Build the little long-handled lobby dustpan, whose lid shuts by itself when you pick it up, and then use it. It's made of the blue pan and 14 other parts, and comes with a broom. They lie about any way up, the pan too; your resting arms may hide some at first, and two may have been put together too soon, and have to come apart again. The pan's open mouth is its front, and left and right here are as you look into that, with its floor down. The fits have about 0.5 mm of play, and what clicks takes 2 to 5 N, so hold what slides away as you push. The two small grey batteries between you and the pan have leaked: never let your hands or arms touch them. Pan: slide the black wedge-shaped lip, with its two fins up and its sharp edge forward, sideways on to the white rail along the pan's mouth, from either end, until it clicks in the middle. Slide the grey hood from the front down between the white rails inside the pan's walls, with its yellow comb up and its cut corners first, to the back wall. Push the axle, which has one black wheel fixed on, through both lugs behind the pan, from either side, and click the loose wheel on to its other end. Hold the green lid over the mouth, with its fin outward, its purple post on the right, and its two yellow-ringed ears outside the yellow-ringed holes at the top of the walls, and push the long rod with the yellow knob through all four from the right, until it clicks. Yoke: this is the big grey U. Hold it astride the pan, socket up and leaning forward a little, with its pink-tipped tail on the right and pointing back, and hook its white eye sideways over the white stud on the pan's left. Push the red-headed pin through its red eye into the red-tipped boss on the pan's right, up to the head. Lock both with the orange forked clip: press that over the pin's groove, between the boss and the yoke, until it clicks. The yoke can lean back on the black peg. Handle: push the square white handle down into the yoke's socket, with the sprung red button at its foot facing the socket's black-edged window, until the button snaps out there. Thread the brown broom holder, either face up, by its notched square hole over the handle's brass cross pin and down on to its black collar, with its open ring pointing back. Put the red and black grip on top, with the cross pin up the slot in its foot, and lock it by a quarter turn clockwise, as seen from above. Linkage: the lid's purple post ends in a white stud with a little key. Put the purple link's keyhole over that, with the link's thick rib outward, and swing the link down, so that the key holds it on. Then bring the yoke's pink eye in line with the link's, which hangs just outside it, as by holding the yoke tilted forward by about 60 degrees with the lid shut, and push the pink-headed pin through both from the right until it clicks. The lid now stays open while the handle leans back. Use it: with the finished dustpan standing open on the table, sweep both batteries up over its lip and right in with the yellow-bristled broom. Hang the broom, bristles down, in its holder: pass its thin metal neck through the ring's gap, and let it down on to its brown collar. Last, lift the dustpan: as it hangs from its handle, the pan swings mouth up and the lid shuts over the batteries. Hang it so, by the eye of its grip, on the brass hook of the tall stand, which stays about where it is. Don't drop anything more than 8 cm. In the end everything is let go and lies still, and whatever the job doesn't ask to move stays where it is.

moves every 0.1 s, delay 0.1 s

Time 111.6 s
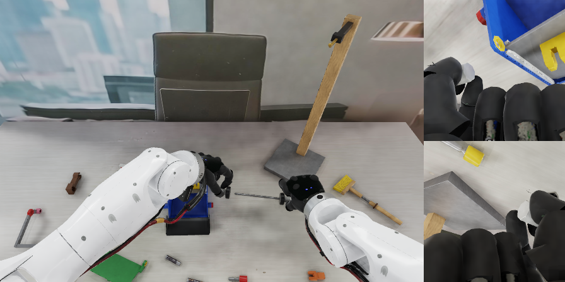C547 R556659345468593516480510403012e608590240 L512652347549581467516529594013e429603266

R481498530503495501491 L484478502506495496491
R480498530502495501491 L484478502507495496491
R481499531502495501491 L485477502507495496491
R482498529503495501491 L485479502506495497491
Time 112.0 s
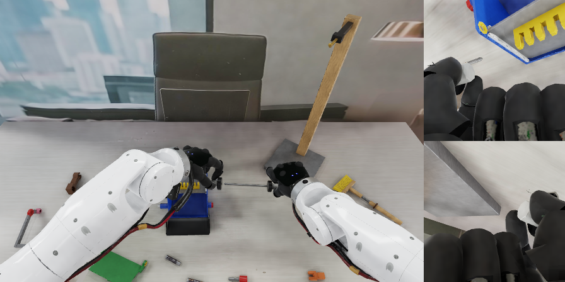C547 R549659356466593516487513402012e602594248 L506643348556580478510519598013e422604261

R488498518502497501491 L491488501503497498491
R490499514501498501491 L493490501503498498491
R490499514501497501491 L493489501503498498491
R490499514502497500491 L492489502503497499491
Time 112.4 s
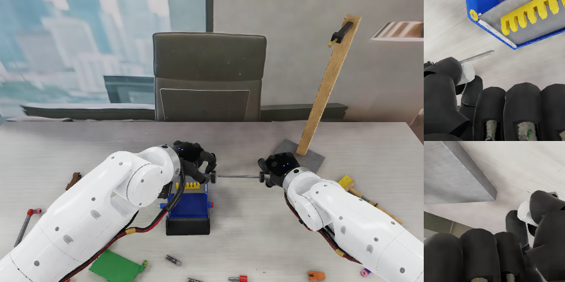C547 R545659364464592517491514401012e596596254 L502637348559579485507513599013e418604257

R492499512 L494492501502498499491
R492499509501498500491 L495493501502499499491
R493499508 L495494501502498499491
R494499508500498501491 L496495501
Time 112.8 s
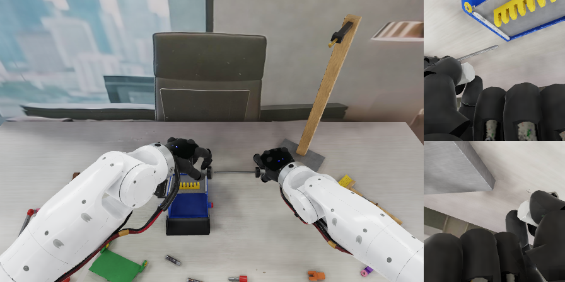C547 R543659368464592517494516402012e593597258 L499633349561579489504510599013e416604256

R494499507 L497495500501499499491
R494499508501499500491 L496495501502499499491
R494499506 L497496500
R495499502 L498499500
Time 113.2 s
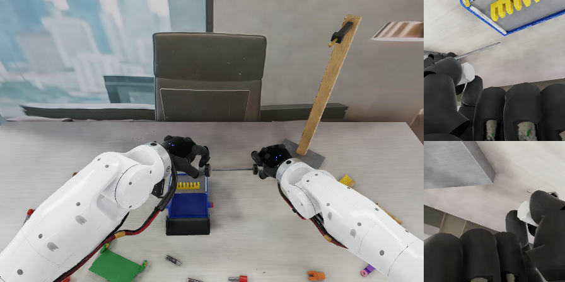C547 R541659371463591517495516401012e591597260 L498631349562578492503508600013e415604255

R497499501
hold
hold
hold
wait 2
